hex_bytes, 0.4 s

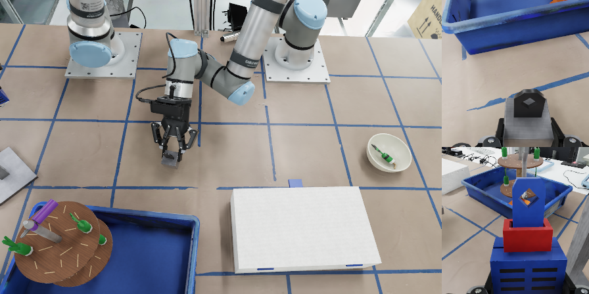R -563 590 483, 52 52 -68, -79 -1 -61, 63. L -99 751 398, -10 69 -72, -96 11 24, 45. Camera 813, 5 86 50, 100 -6 0

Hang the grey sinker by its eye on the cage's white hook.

800800800800800800BD59C0E3C82C5818239AFF0A
